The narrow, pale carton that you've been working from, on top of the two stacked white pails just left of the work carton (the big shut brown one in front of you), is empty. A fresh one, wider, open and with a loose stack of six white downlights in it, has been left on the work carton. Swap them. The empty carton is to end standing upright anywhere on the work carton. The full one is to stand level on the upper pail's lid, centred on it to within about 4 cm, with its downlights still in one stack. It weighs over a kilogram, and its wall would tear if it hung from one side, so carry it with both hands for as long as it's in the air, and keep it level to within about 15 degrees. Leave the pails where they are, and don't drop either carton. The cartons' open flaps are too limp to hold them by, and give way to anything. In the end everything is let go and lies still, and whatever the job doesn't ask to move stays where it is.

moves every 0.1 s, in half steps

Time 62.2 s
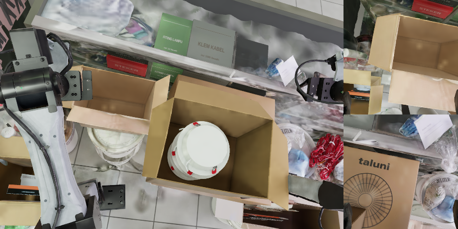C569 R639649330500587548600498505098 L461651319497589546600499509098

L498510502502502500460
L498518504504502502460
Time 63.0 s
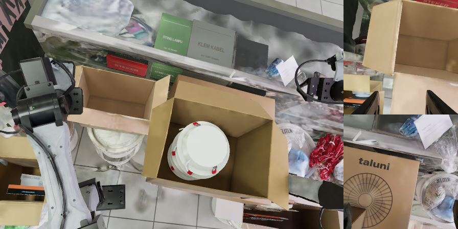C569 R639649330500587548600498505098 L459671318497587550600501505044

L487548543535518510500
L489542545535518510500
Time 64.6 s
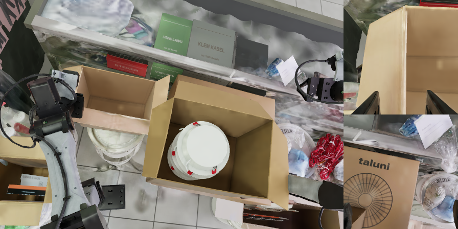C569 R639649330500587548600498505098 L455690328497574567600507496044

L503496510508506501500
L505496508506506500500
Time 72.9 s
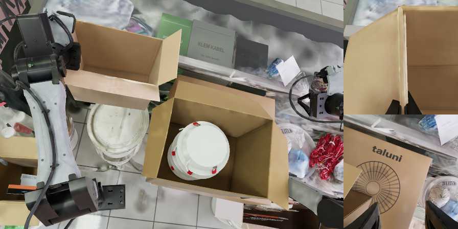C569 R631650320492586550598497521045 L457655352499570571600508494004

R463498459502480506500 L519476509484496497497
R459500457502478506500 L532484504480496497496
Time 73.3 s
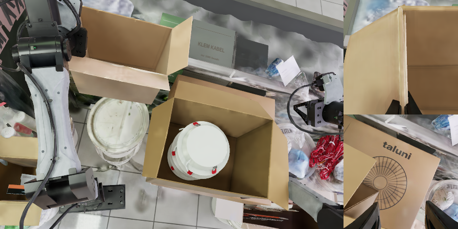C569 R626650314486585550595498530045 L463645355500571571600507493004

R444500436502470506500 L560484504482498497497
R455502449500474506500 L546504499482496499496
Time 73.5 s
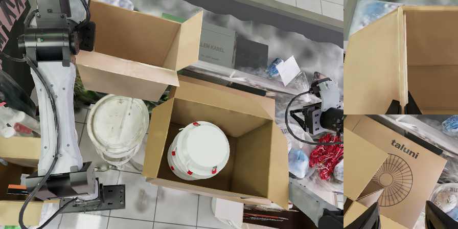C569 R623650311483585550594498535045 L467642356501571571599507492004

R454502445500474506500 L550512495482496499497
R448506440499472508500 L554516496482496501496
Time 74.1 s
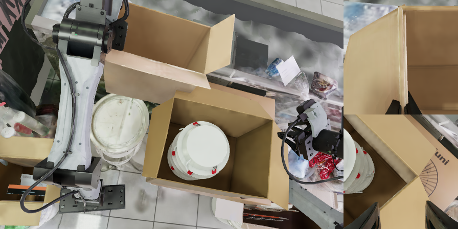C569 R607649294463581545577500563045 L488637355506574568599505486004

R460508441498482504500 L566522497490494503496
R465506448498488502500 L566522499492492503497
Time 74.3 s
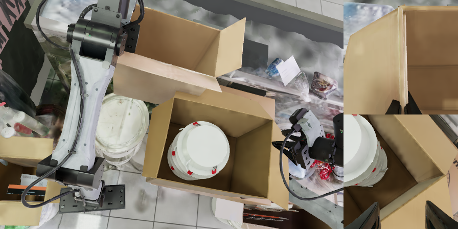C569 R603650288458581540569501572045 L495637354507574567599505485004

R473504456500494502500 L568522499494492506497
R476500464502500504500 L570522501494492506496
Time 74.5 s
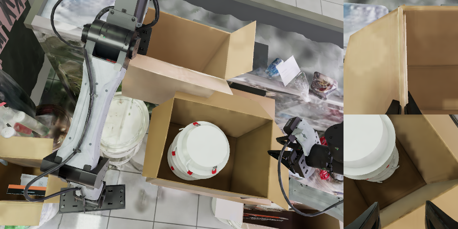C569 R599650284455581537564501577045 L500637353507574567599505484004

R478502468502502504500 L568524499496492506496
R478500468504500504500 L566524501496492506497
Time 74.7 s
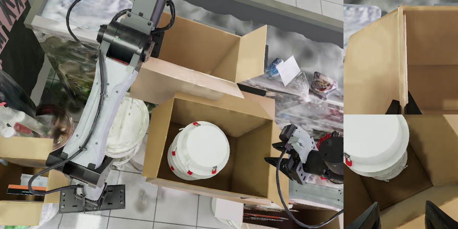C569 R596650278451581533557501582045 L509638352508575566598505483004

R472500466504498504500 L566528499498490506497
R467502462506494504500 L568526501498490506497
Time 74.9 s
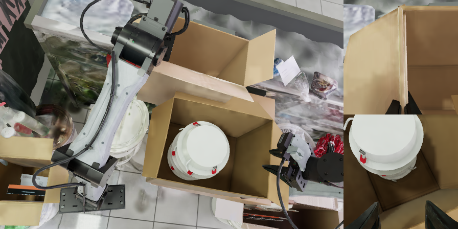C569 R593650273448580530551501586045 L516638351508575566598505482004

R459504459506492504500 L570526501500490504497
R455504459506490504500 L570524501502490504496
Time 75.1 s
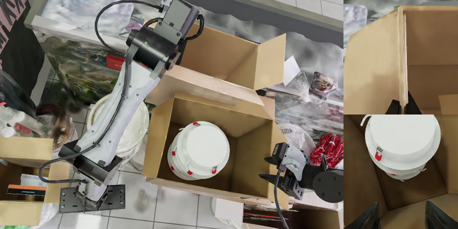C569 R589651268446580526544501590045 L523639349509575565598504481004

R451502459506486506500 L568526501502490504496
R445500456505482508500 L570524503504490504497
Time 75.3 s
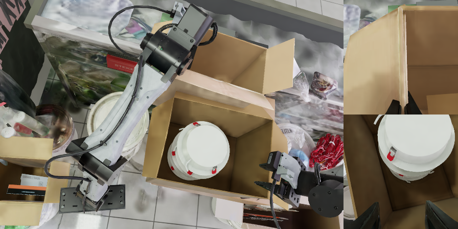C569 R586652264444580523538500592045 L530641348510575566598504480004

R443500450505474510500 L570524503504488504497
R441500450505470510500 L566526502504488506497
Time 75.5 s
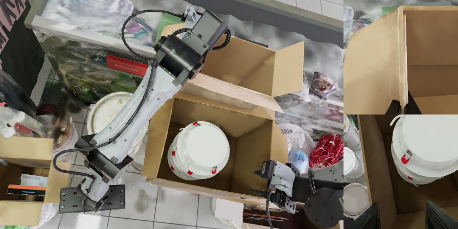C569 R583652260442579520533500594045 L535641347511574566598503480004

R456496465505478510500 L542524505504488506496
R467494478505480508500 L532522506503488508497
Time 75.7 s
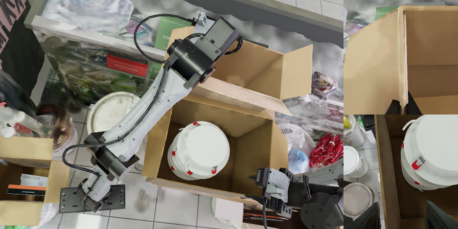C569 R579653257439578517525499597045 L542642346512574566598503480004

R479496485503482508500 L526520506503488508497
R485498487504484506500 L528518508503488508496
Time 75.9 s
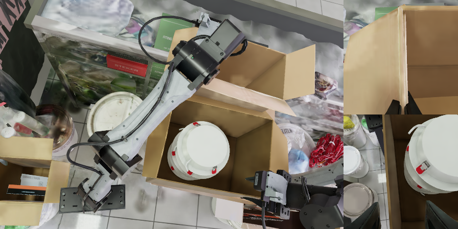C569 R577653256438577516522498597045 L544642346511574567598503481004

R489500487502484504500 L526522508503488508497
R491496489500488504500 L522524505501490508496
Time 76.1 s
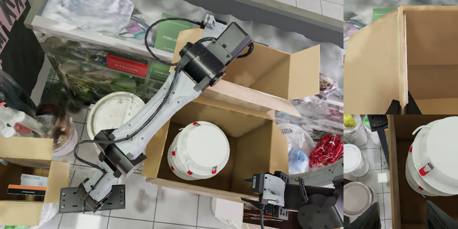C569 R577654255438577514519497598045 L547643345511573567598502482004

R492496493500492504500 L514522507501490510496
R496496496 L509518509501490510497
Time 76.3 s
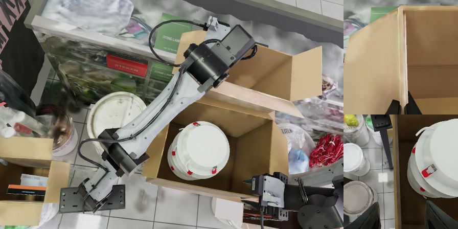C569 R576654254437577513516497599045 L550643345511573567598502482004

R498496500 L507518509503492510496
R498496500 L508520507501492510497
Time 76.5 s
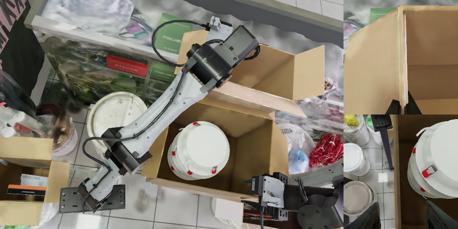C569 R576654254437577513516497599045 L551643345511573567598502482004

R498496500 L503520508501492510496
R498496500 L503520510501494508497
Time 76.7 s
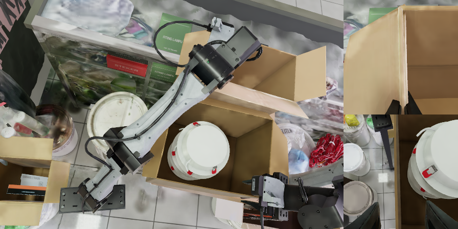C569 R576654254437577512515497599045 L552643344511573567598502482004

L501520512501494508496
L499520512501494508496
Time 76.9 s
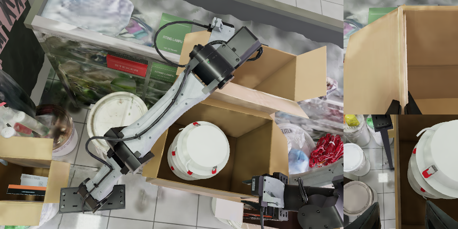C569 R576654254437577512515497599045 L552643344511573567598501482004

L499520512501494508496
L499520512501494508496
L499520512501494508497
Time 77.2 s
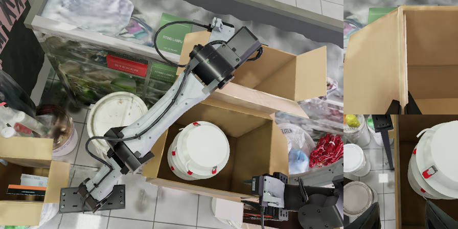C569 R576653254437576512515497599045 L552643344511573567598501482004

L499520512501494508496
L499520512501494508496
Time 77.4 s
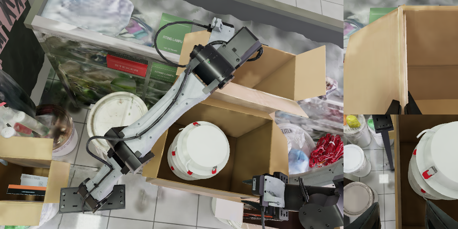C569 R576653254436576512515497599045 L552644345510573568599502483004

L499516510502496506497
L500512506
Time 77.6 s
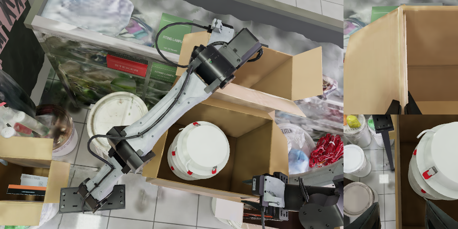C569 R576653254436576512515497599045 L552646345508574567599504484004

L500504504
L500496504
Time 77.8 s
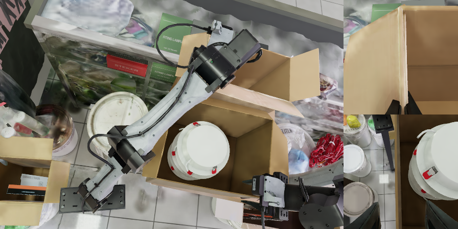C569 R576653254436576512515497599045 L552647345507574567599505484004

L500490502
L500488502
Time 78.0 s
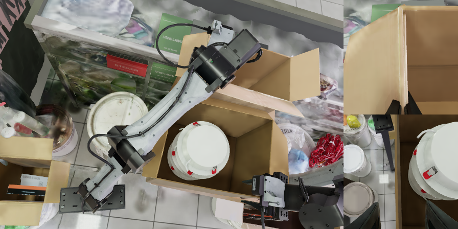C569 R576653254436576512515497599045 L552647345507574567599505484004

L500490502
L498490502
L498490502
L498490502
L498490502
L498490502
L498490502
L498490502
L498490502
L502490498504500502496
L506490494506500504497
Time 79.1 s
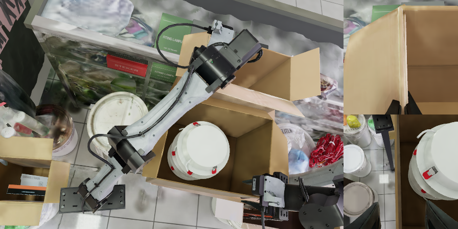C569 R576653254436576512515497599045 L553646345507573568599505484004

L508496495506500504496
L506504494504500506497
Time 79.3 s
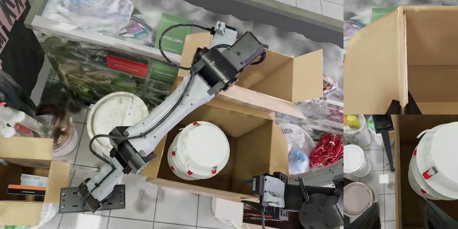C569 R576653254436576512515497599045 L554646345507572569599506484004

L500516498
L496522502
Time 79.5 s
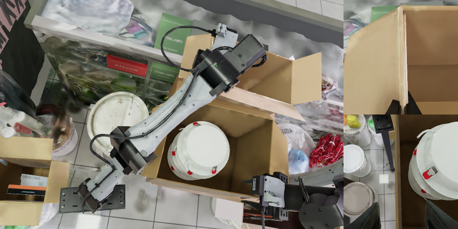C569 R576653254436576512515497599045 L555648345506573568598508484004

L494518502
L492510499
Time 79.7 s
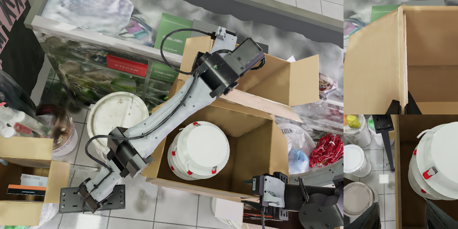C569 R576653254436576512515497599045 L554649344505572569598508484004

L494508502500498500540
L496508504500498500540
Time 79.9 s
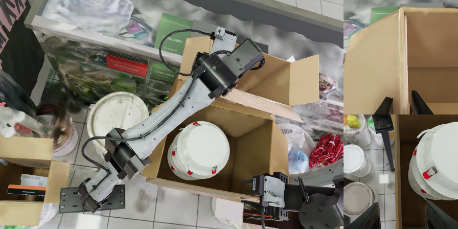C569 R576653254436576512515497599045 L555649345507571570599505485029

L494510502498500504526
L488516495495502510500
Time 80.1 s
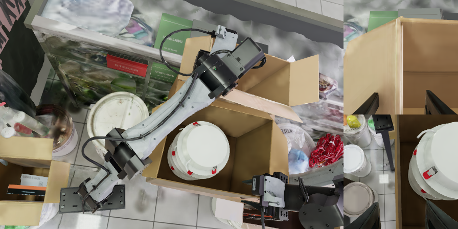C569 R576653254436576512515497599045 L556648345508570571599503485043

L484520493493502512500
L483522491493502514500
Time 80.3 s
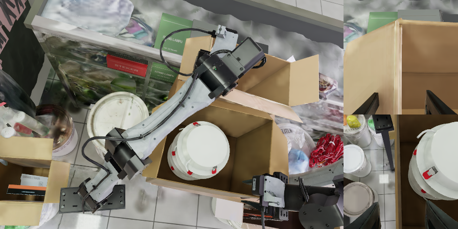C569 R576653254436576512515497599045 L556648346509569572599503486043

L481512481493502514500
L480502471493502512500
